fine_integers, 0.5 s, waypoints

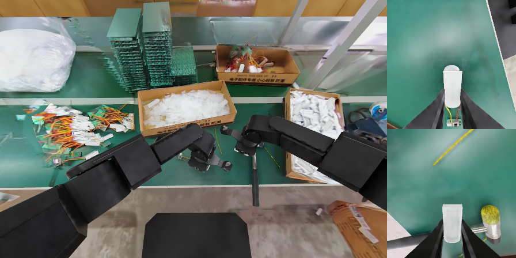R 486 -175 56, 0 0 -100, 90 -44 0, 22. L 440 -12 32, 0 -1 -100, -90 45 -1, 20. Base. Camera 219 23 682, 50 -1 -87, 0 -100 1
48606,-17483,5646,-26613,-16630,47,2180,44007,-1198,3180,16537,-26693,116,2011,0,0,0

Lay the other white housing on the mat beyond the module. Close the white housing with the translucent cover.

48605,-17464,5646,-26609,-16630,46,1584,44252,-1159,2388,16564,-26688,17,1543,0,0,3
